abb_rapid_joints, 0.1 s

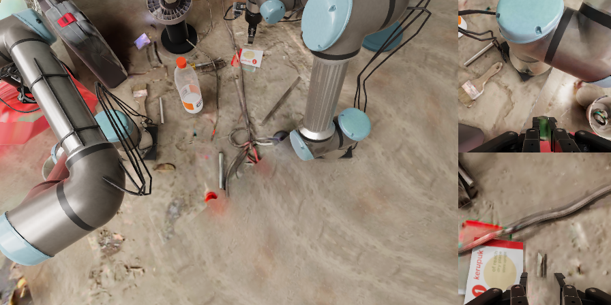R joints 109 -66 105 -129 -90 117, 496 -92 53, 0 0 -100, 99 -13 0, 35. L joints 122 -132 125 -74 -97 -25, 80 581 264, -8 -18 -98, -85 53 -3, 13. Camera -304 29 991, 26 -1 -97, -1 -100 1
T_ROB_R: MoveAbsJ [109.2,-66.3,105.4,-128.9,-89.9,117.2], vmax, fine, tool0;
T_ROB_R: g_MoveTo 35.3;
T_ROB_L: MoveAbsJ [122.2,-131.6,125.3,-74.0,-96.6,-24.9], vmax, fine, tool0;
T_ROB_L: g_MoveTo 13.2;

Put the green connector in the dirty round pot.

T_ROB_R: g_MoveTo 35.4;
T_ROB_L: MoveAbsJ [153.5,-129.2,125.6,-79.8,-94.9,10.5], vmax, fine, tool0;
T_ROB_L: g_MoveTo 0.1;
